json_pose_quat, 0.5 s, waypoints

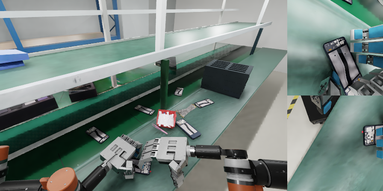R 452 -90 43, -2 -26 -97, -79 -59 18, 141, tips -101 -33 150, -163 -199 128, -135 -219 125, -106 -237 123. L 509 78 17, 11 9 -99, 99 -5 11, 47, tips -100 58 140, -113 138 143, -71 128 132, -42 139 125. Base. Camera 122 0 649, 85 2 -52, 1 -100 -2
{"right": {"position": [0.452, -0.090, 0.043], "rotation": [0.122, 0.891, -0.434, 0.047], "gripper": 0.141, "thumb": [-0.101, -0.033, 0.150], "index": [-0.163, -0.199, 0.128], "middle": [-0.135, -0.219, 0.125], "ring": [-0.106, -0.237, 0.123]}, "left": {"position": [0.509, 0.078, 0.017], "rotation": [0.008, 0.720, 0.691, 0.071], "gripper": 0.047, "thumb": [-0.100, 0.058, 0.140], "index": [-0.113, 0.138, 0.143], "middle": [-0.071, 0.128, 0.132], "ring": [-0.042, 0.139, 0.125]}, "base": [0.000, 0.000, 0.000]}

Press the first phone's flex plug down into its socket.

{"right": {"position": [0.452, -0.090, 0.039], "rotation": [0.121, 0.891, -0.434, 0.046], "gripper": 0.142, "thumb": [-0.101, -0.034, 0.149], "ring": [-0.105, -0.237, 0.123]}, "left": {"rotation": [0.007, 0.720, 0.690, 0.071], "gripper": 0.045, "index": [-0.114, 0.138, 0.143], "middle": [-0.071, 0.129, 0.133], "ring": [-0.043, 0.140, 0.126]}}
